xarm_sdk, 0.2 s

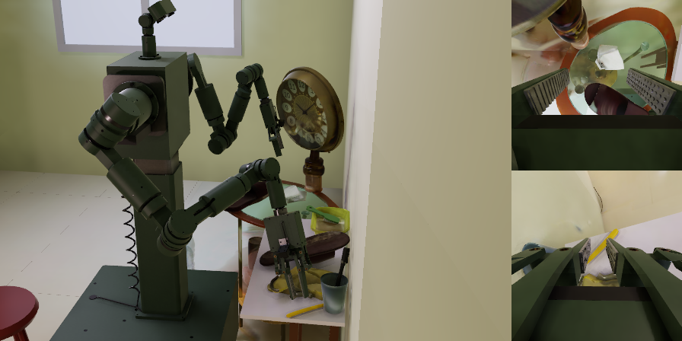R 495 -432 71, 26 -32 -91, -91 24 -34, 26. L 390 424 180, 29 -2 -96, -2 -100 2, 85. Camera 518 -1775 908, -10 93 -34, 99 10 0
right.set_servo_cartesian([495.3, -432.0, 70.8, -159.4, -13.4, -109.6])
right.set_gripper_position(263)
left.set_servo_cartesian([389.8, 423.6, 179.9, 178.8, -17.0, -0.7])
left.set_gripper_position(850)

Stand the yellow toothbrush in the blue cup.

right.set_servo_cartesian([490.5, -442.4, 58.4, -169.1, -1.0, -124.5])
right.set_gripper_position(284)
